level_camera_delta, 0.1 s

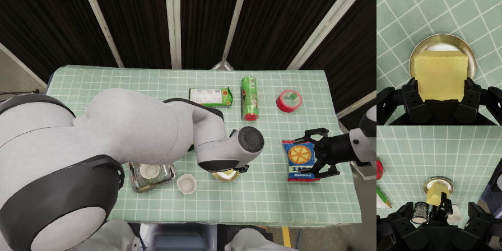R 367 643 146, -57 82 0, 0 0 -100, 85. L 163 804 154, 0 100 1, 85 0 -53, 61. Camera 876, 1 93 36, 100 -1 0

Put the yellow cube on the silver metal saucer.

R500500500500500500501 L505503500499500499459
